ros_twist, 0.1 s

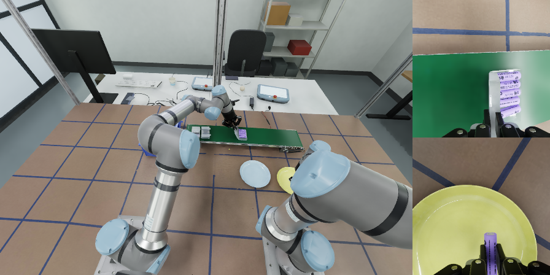R 352 -455 54, -3 -1 -100, -55 84 0, 14. L 678 -130 134, -1 -42 -91, -2 -91 42, 9. Camera -115 29 936, 66 3 -75, 6 -100 2

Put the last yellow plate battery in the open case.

right_twist: {linear: {x: 0.000, y: 0.000, z: 0.000}, angular: {x: 0.00, y: 0.00, z: 0.00}}
right_gripper: {position: 0.000}
left_twist: {linear: {x: 0.000, y: 0.000, z: 0.000}, angular: {x: 0.00, y: 0.00, z: 0.00}}
left_gripper: {position: 0.000}
